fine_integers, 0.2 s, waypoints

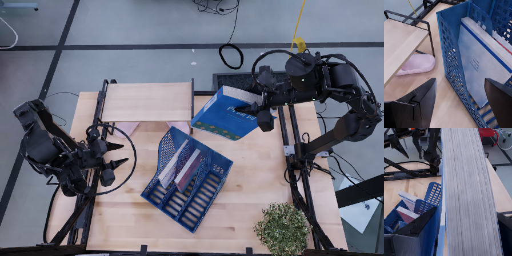R 30 -142 478, 11 85 -52, 99 -13 0, 39. L -67 217 323, 38 -72 -59, -89 -46 -2, 43. Camera -310 -36 1041, 42 4 -91, 2 -100 -3
3003,-14158,47777,-17148,-15083,-9739,3918,-6680,21657,32267,20846,-12881,10805,4299

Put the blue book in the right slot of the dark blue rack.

235,-12701,51427,-15114,-15184,-9838,0,-6672,21659,32268,20848,-12878,10809,4426
